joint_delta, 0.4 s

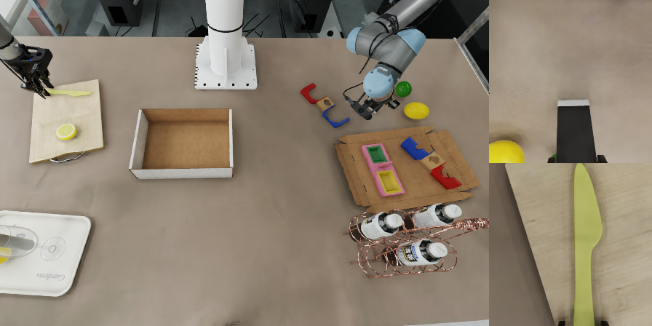R joints 9 -134 102 -13 97 -2, 142 -692 29, 0 0 -100, 100 -8 0, 37. L joints -35 -87 -114 -60 -113 12, 249 610 77, -41 58 -71, -82 -57 0, 42. Camera 855 -9 799, -43 7 -90, 6 100 5

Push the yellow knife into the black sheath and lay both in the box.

R505502497505504497463 L497501494506500503460
